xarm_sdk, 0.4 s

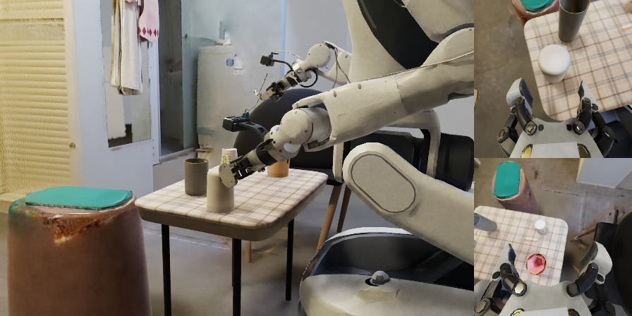R 452 -228 260, 79 15 -60, 18 -98 -2, 126. L 327 258 99, 79 -21 -58, -25 -97 1, 95. Camera -102 1144 343, 42 -88 -20, -90 -43 1
right.set_servo_cartesian([451.7, -228.2, 260.3, -178.4, -53.1, 9.0])
right.set_gripper_position(850)
left.set_servo_cartesian([327.0, 257.9, 99.1, 179.3, -54.9, -14.1])
left.set_gripper_position(642)

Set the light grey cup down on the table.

left.set_servo_cartesian([355.4, 249.1, 81.0, 178.3, -55.3, -13.3])
left.set_gripper_position(571)
